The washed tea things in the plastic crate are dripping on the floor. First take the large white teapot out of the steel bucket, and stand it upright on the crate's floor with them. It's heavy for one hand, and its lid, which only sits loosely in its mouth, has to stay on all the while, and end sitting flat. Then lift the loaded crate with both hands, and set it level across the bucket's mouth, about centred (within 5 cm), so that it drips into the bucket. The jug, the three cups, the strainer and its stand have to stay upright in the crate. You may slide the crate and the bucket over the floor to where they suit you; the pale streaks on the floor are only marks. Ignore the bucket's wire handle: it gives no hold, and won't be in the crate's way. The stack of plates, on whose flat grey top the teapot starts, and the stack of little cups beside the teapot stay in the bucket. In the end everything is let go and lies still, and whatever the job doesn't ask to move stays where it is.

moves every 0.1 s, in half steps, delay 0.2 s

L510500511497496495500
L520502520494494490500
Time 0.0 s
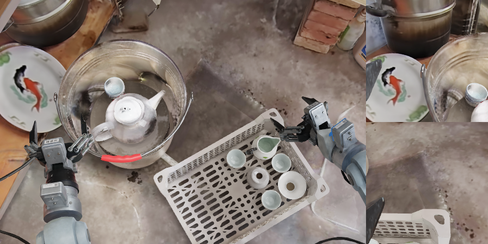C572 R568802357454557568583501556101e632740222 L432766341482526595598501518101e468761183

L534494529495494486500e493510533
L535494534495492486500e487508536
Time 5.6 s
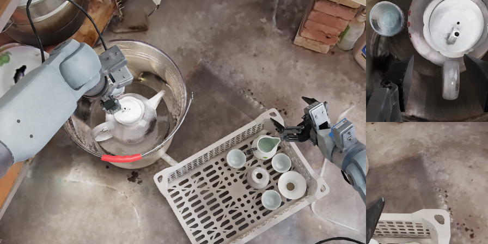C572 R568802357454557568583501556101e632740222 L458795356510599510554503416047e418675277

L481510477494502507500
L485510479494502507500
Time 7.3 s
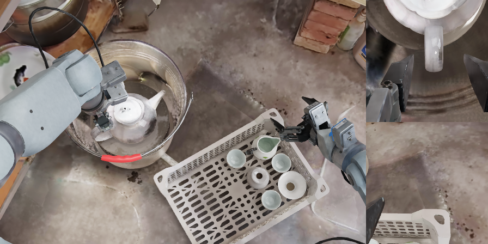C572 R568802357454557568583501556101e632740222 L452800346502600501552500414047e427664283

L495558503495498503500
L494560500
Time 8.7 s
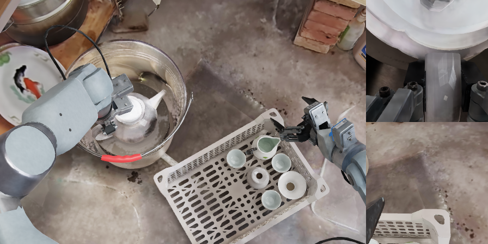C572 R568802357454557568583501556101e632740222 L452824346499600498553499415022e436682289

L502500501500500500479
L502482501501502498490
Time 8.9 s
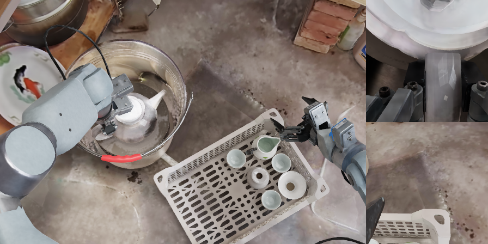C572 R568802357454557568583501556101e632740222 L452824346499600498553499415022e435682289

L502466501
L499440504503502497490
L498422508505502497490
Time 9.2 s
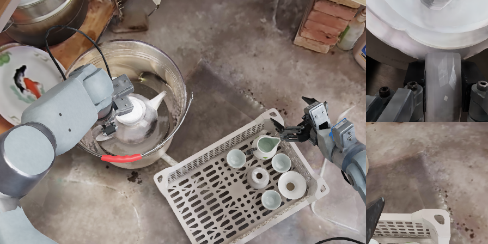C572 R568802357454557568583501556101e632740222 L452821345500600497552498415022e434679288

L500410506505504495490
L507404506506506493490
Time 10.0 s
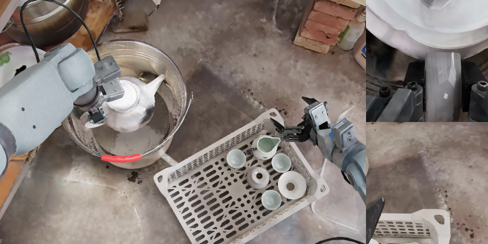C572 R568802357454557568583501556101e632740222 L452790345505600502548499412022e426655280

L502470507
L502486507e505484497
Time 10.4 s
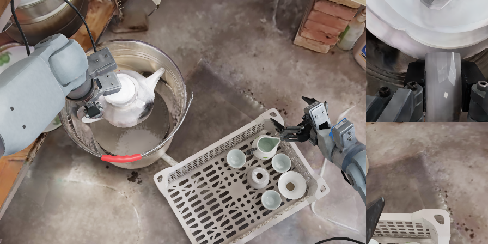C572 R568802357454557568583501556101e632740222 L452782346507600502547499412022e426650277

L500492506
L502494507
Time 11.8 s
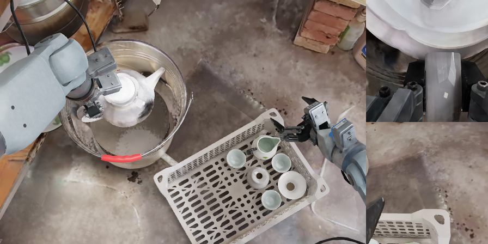C572 R568802357454557568583501556101e632740222 L452781346507600503547499411022e426649277

hold
hold
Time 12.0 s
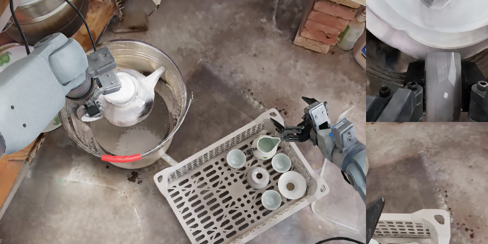C572 R568802357454557568583501556101e632740222 L452781346507600503547500412022e426649277

L512486493502508499490
L524472488502516499490
L539462479501524498490
L548458473501530498490
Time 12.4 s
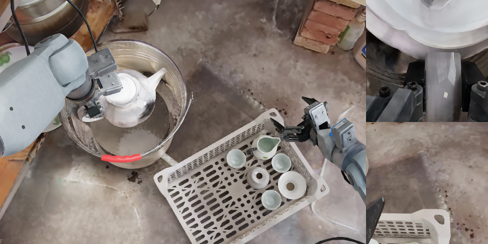C572 R568802357454557568583501556101e632740222 L453779345507600504543500410022e426647276

L556466467500534500490
L561472464500536500490
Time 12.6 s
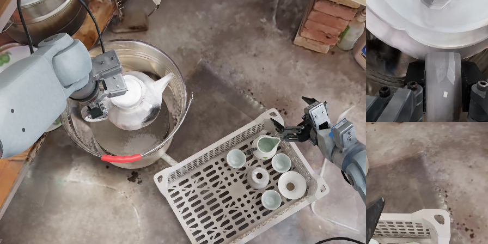C572 R568802357454557568583501556101e632740222 L459774343509600503532500405022e427643275

L564484459498536499490
L564492461498536499490
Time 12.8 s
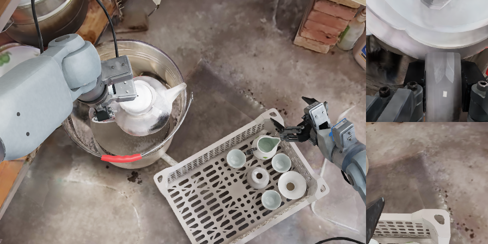C572 R568802357454557568583501556101e632740222 L463772340509600503523501403022e428640274

L562498460500536500490
Re509492504 L562500458500536500490e499506504
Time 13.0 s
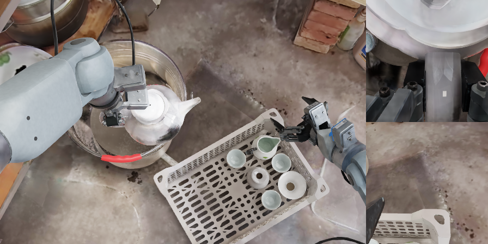C572 R568802357454557568583501556101e632740222 L470770337509600501510500401022e430637274

Re511492505 L564502459500536500490e497514505
L569504458499534498490
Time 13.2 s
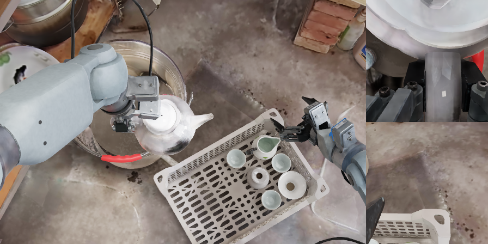C572 R569802357454557568583501556101e633740222 L476770333509600500497501400022e432637274

R499504496 L567504457498536499490
L564506459498536501490
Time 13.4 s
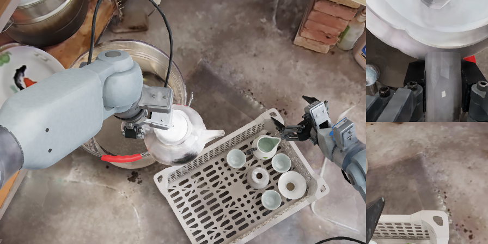C572 R569802357454557568583500556101e633739223 L482770329509600500485501401022e432637275

L562512460499534502490e503528519
L560520462500532500490e494542521
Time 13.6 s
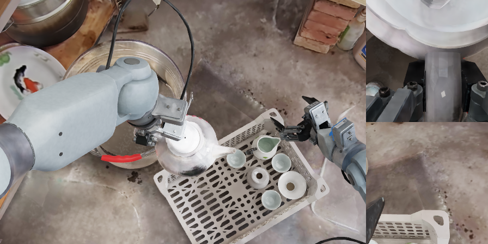C572 R569802357454557568583500556101e634739223 L489770325509600498472500404022e434637276

L560536460497524497490
L553546464498522499490
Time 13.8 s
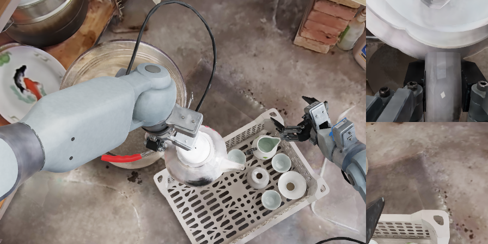C572 R569802357454557568583500556101e634739223 L494771322508600497460501408022e436639278

L541558471499516502490e507562531
L531566475499512502490e496578530
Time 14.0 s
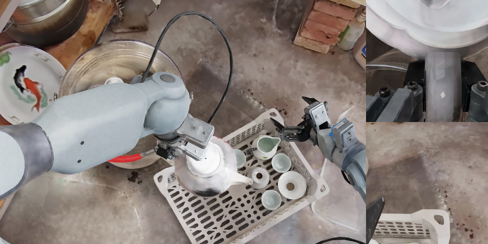C572 R569802357454557568583501556101e634739223 L500775319508600496453501412022e437643281

L527572476
L522572485
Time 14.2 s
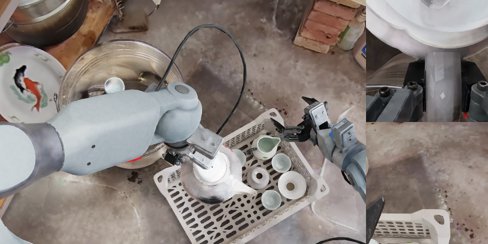C572 R569802357454557568583501556101e634739223 L504781317507600496448500415022e438649284

L515574489e501576521
Re509494506 L511574488501500504490e498586516
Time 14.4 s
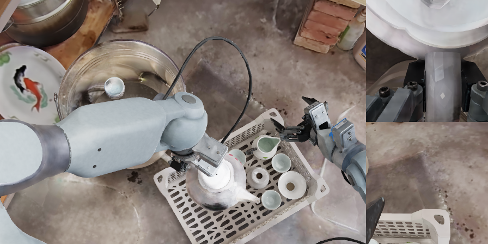C572 R569802357454557568583501556101e634739223 L507787315507600496446501416022e438656287

Re509492506 L514574485
L518572486
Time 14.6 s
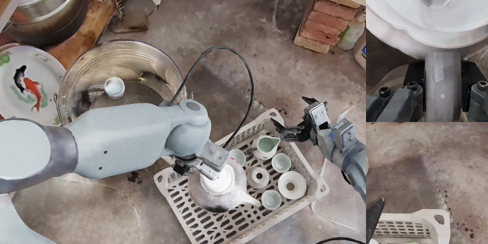C572 R569802357454557568583501556101e634738223 L507795315506600497446501416022e439663289

L511576490
L506576493501500504490e505582503
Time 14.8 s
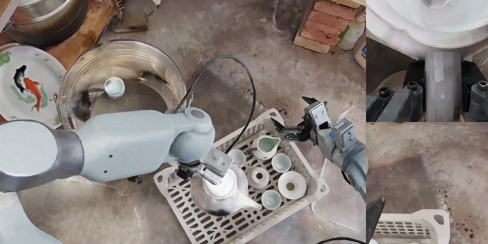C572 R569802357454557568583501556101e635738224 L510802313506600497446500416022e440670290

L504576493e501588498
L509576488
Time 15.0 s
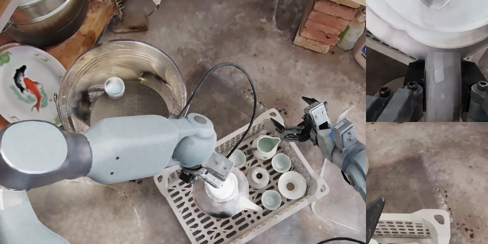C572 R569802357454557568583501556101e635738224 L510811313504600498446501416022e441679291

L504574493501498502490
L501576496
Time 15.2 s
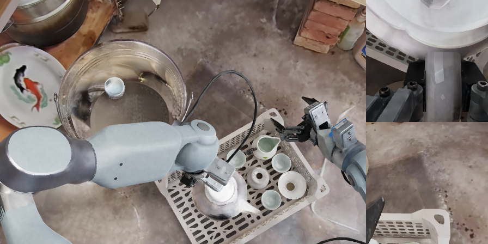C572 R569802357454557568583501556101e635738224 L511817313504600498446500416022e441685291

L500574494501502504490e509578488
L499572496e505582483
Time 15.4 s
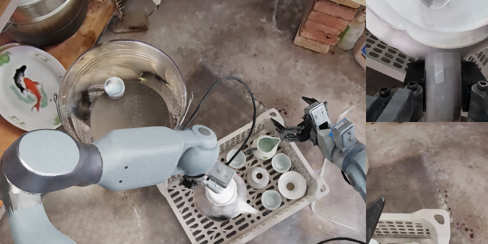C572 R569802357454557568583501556101e635738224 L511826312503600499447501415022e443692291

L504562491
L505552495
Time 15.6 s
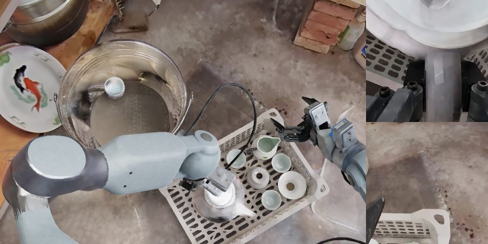C572 R569802357454557568583501556101e635738224 L510831313501600500446500416022e444697290

L503540497
L501532496e497546481
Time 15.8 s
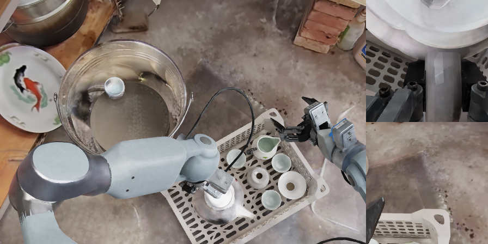C572 R569802357454557568583501556101e635738224 L511837312502600499447500415022e445703289

L501526496e491548477
L506524491
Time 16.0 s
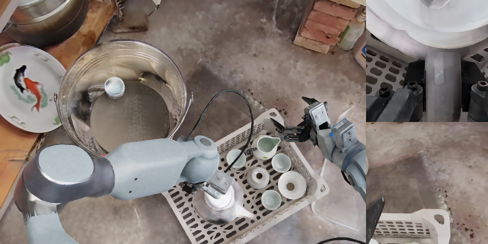C572 R569802357454557568583501556101e635738224 L511840313501600499446500416022e446706288

Re509494506 L506514493500500500525
Re509494506 L505504495500500500525
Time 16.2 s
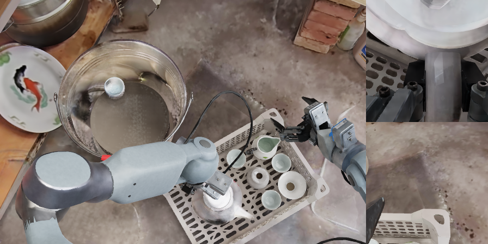C572 R569802357454557568583501556101e635738224 L510843313501600499446500416022e445710286

L505500495500500500520e491522487
L502502494500500500506e488526482
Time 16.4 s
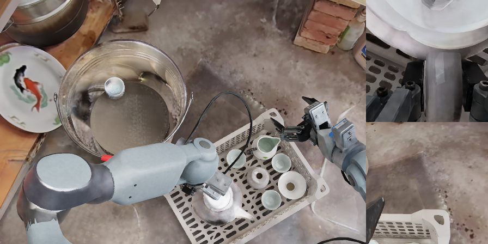C572 R569802357454557568583501556101e636737224 L511844313502600499447500415032e445712286

R504510493500500500494 L501484488498502499500
R508522486498502499494 L500460492
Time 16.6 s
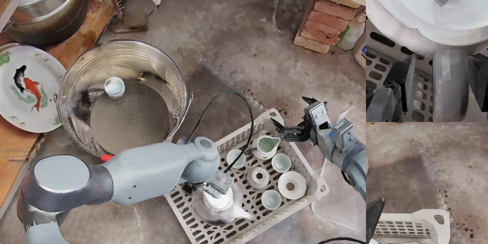C572 R569802357454557568583501556101e636737224 L511843313502600500447501415045e444713285

R511530480497502497487 L498440499502506501500
R511528482499502498490 L497432497e470478496
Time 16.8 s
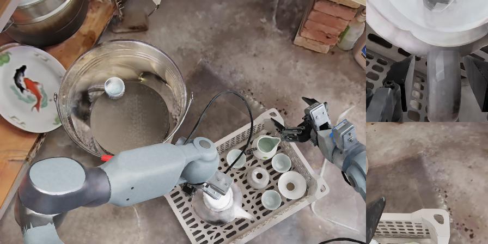C572 R569803356454557568583501555099e636737224 L511841313502600499446500416045e442712284

R511526482498502499493 L498432493499506502500e469482492
R512534478498504499489 L495440478498512499500
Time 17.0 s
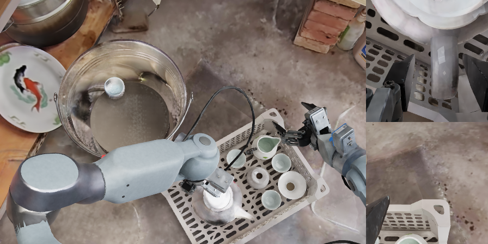C572 R570806354455558568584500555091e636736222 L510834314501600500445501417045e440709285

R515538475499504498490 L488444466500518500500
R516544471496502499485 L473472445500524500500
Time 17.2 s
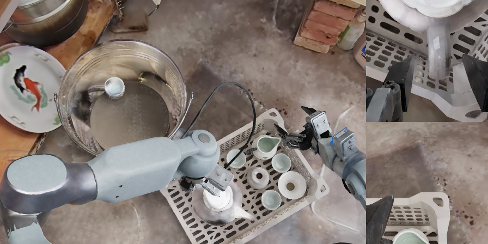C572 R571808352456558568584500554086e635736221 L509827313501600500443500418045e436706284

R517542473496502499490 L472498431500528500500e458496477
R517542473499504498485 L467512421498528501500e461506473
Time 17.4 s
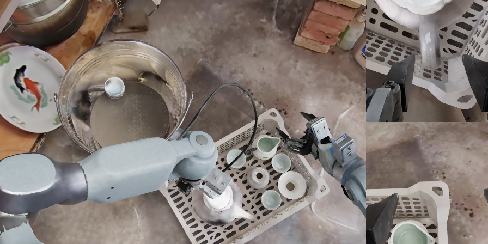C572 R573812350457559568585500553078e635736219 L508821310501600500438501422045e433703283

R513538474499504498489 L474512423496526501500
R509526482496502499493 L482510448498518501500
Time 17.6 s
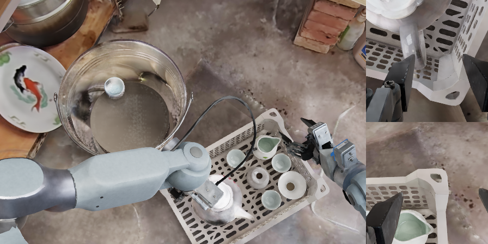C572 R575816347458560568585500552069e634736218 L504821305501600501430501428045e428701281

R507520487498500499490 L490512460500516500500
R507520487500502500491 L491516463502518501500
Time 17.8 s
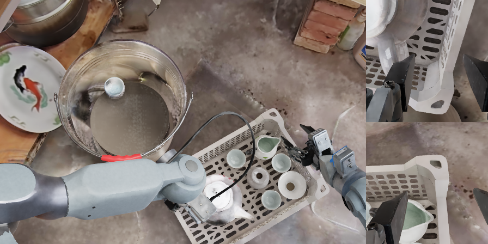C572 R576820345459561568586500551062e634736216 L502822298501600500425500434045e426701279

R508522484498502499494 L490520458499516502500
R505518487 L493516465499514502500e494516490
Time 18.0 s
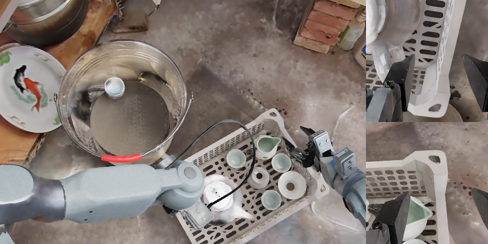C572 R576821344459561568586500551056e633736216 L501823296501600501421501438045e425701279

R503510495 L494512476499508502500e493518488
R502510492500500500493 L502514476498506501500
